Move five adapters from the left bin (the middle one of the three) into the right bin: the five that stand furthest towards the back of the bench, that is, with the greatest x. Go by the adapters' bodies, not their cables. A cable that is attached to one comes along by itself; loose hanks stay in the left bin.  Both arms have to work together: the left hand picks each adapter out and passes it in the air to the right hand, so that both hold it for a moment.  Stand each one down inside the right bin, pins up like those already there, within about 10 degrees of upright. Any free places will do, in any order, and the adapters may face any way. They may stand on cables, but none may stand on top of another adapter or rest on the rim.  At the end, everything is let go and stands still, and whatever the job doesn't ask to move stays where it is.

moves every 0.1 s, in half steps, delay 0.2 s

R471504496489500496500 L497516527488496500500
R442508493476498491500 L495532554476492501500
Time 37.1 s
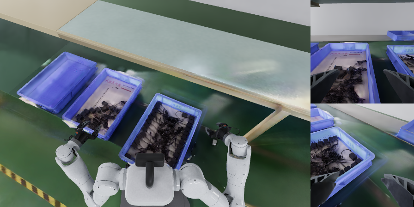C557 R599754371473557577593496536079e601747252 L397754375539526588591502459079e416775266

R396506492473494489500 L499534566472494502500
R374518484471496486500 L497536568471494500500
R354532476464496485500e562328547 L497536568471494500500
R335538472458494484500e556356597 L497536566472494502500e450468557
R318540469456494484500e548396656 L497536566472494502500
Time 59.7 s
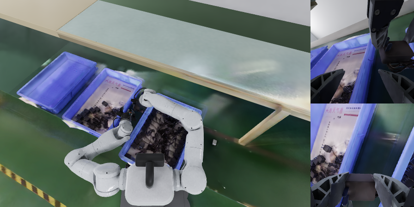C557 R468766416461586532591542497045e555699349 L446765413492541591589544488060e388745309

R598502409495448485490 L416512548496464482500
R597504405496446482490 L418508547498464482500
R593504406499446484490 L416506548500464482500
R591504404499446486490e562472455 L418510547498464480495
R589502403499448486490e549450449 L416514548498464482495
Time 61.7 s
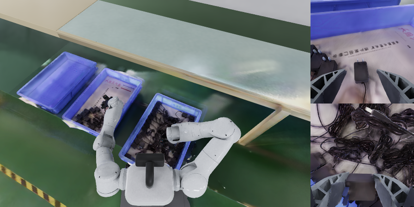C557 R531797347496600499494500600045e586679328 L391797448443564551566499575054e421751336

L502504498
L502504498
hold
hold
hold
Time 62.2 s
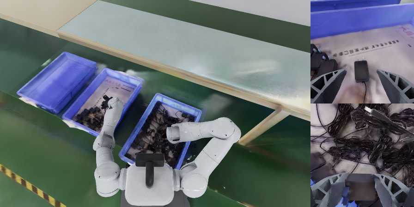C557 R531797347497600500494500600045e586679329 L391797448443564551566499575054e421751336

hold
R500514500 L497512505
R500528500 L493522507
R501544496 L488534511500498500500
R502552498 L484542513500496500500
R501544496 L487538509
R501530496 L489528504
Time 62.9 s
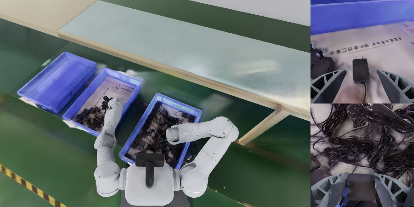C557 R531803348496600501494499600045e585682331 L390804449443565551566499575054e423750338

R500518498e486504511 L493516504
R502512500e485498509 L494508501
R502506502500498498514 L498500502500500502465
R503502504500500500511 L499496504500500502465
R500500502500500500507 L501496504500500502480
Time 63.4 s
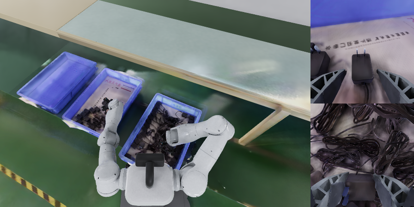C557 R531809347496600500493500600046e583685335 L388810450442565550565499576047e428747341

L498496502502500500487
L498496502502500500487
L496498499500500500487
R500482500 L498486498
R500464500 L498472500
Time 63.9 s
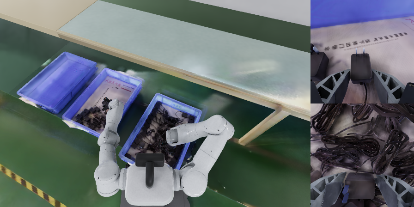C557 R531809347496600500493500600055e583684334 L389809451442564550565499576034e428747341

R498432502500504502500 L500444502501508504490
R498410502498510502500 L502422502502514508490
R487386517495528505500 L508406500504524511490
R479372529491546508500 L516400497505532513490
R456386566496550511500 L527404484505532515490e447528448
